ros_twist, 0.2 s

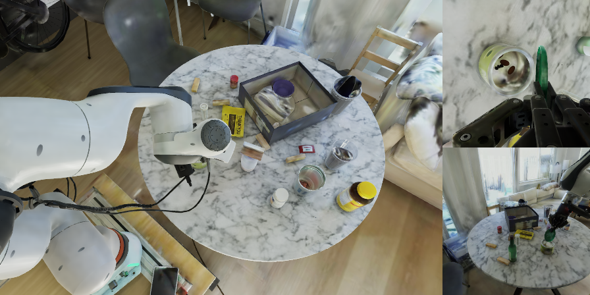R 419 21 156, 17 43 -89, 40 79 46, 8. Camera 161 -306 933, 35 29 -89, 64 -77 0

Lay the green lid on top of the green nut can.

twist: {linear: {x: 0.002, y: -0.001, z: 0.002}, angular: {x: -0.01, y: 0.01, z: 0.00}}
gripper: {position: 0.000}
